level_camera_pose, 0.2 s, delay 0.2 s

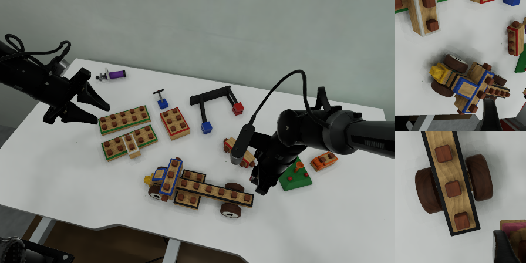R 144 526 245, -15 99 7, 45 1 89, 30. L -219 417 344, 64 76 6, 71 -62 33, 38. Camera 643, 0 82 57, 100 0 0
R536631311485599507545501589030 L445604336564576506571438533038

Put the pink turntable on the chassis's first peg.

R532632305483598505531500595000 L445604336564576506571438533037
